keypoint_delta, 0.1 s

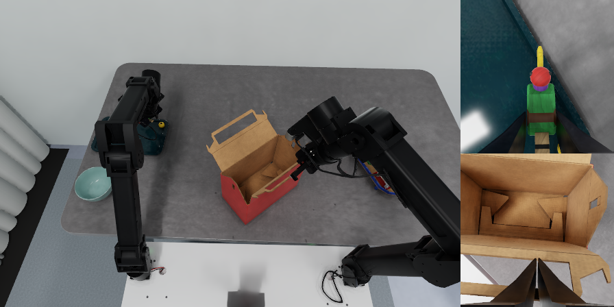R 174 613 357, -27 92 29, 75 1 67, 0. L -319 815 659, -34 90 26, 55 -4 83, 23. Camera 872, -1 85 53, 100 1 0

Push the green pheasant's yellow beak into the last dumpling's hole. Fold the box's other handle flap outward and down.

R515510482501501499502501499 L491486496520510483538514500
